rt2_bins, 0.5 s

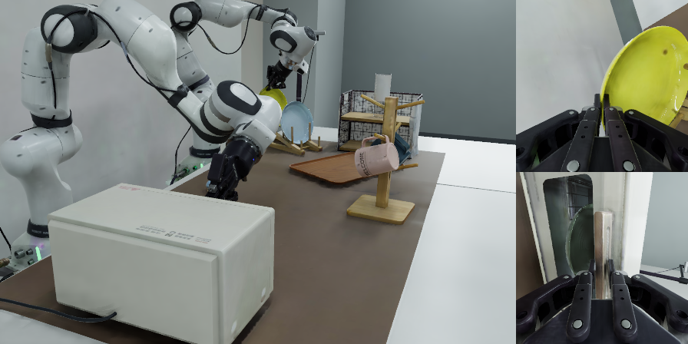R 534 -503 177, -1 -91 -42, -1 -42 91, 19. L 160 714 240, -65 30 -70, 63 -30 -71, 6. Camera 999 -1325 537, -38 87 -30, 92 40 0

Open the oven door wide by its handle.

0 128 128 128 128 128 128 254 121 132 163 128 128 128 254
